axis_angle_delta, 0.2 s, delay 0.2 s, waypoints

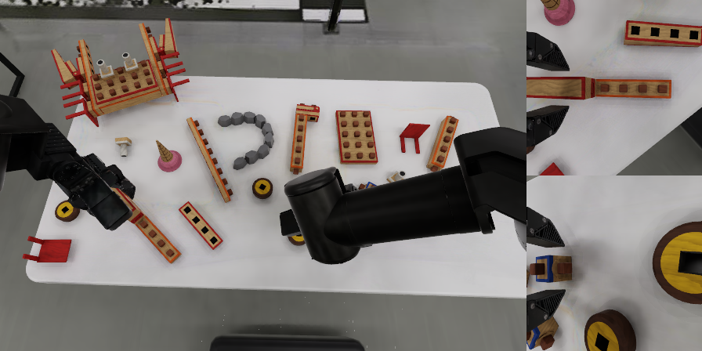R 392 -148 19, 7 -50 -86, 99 14 0, 55. L 415 407 95, 1 2 -100, -74 67 1, 45. Camera 213 86 740, 39 1 -92, 2 -100 0

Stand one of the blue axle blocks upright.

right position: 0.0 -0.2 -0.2; rotation: 0.61 -0.04 -0.79 0.6; gripper: 1.3
left position: 0.0 0.0 0.0; rotation: 0.10 0.99 0.13 0.7; gripper: 4.5
